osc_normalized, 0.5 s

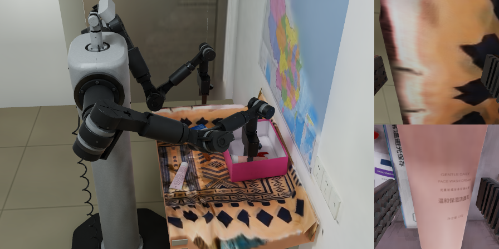R 601 -56 68, -1 0 -100, -2 -100 0, 62. L 477 436 101, -1 0 -100, 2 -100 0, 80. Camera 125 -1554 1310, 11 82 -56, 99 -13 0

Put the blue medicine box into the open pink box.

[-0.025, -0.082, 0.456, 0.011, -0.003, 0.004, -1.00, -0.013, -0.033, -0.006, 0.004, 0.003, 0.014, -1.00]
